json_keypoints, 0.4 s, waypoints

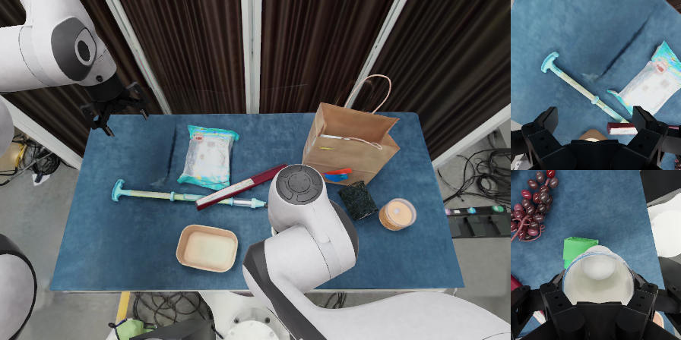R 329 -87 156, 0 -3 -100, -96 28 -1, 67. L 573 315 258, -19 -7 -98, 60 -80 -5, 85. Camera 175 -19 872, 41 1 -91, 2 -100 -1
{"right": {"points": [329.0, -84.2, 275.8, 371.2, -99.6, 156.3, 287.8, -75.1, 155.3]}, "left": {"points": [595.5, 323.9, 375.1, 604.6, 273.2, 254.7, 541.9, 357.2, 260.3]}}

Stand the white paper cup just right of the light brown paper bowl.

{"right": {"points": [304.1, -33.3, 244.7, 343.9, -51.4, 124.7, 264.8, -15.1, 124.6]}, "left": {"points": [595.3, 323.7, 375.2, 604.5, 273.1, 254.7, 542.0, 357.2, 260.3]}}
